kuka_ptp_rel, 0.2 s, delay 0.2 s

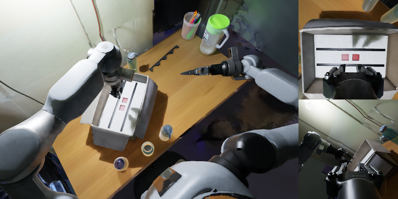R joints -154 25 99 105 106 -37 -54, 354 -363 342, 60 78 -16, 32 -42 -85, 32. L joints -38 -85 79 -71 -22 12 80, 496 -82 243, 2 0 -100, -60 80 -1, 31. Camera 147 11 963, 30 -25 -92, -63 -77 0

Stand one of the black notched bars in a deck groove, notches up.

L: PTP_REL {A1 -1.68, A2 2.44, A3 1.81, A4 -4.51, A5 4.56, A6 -3.35, A7 -2.15}
L: GRIP(31.9)
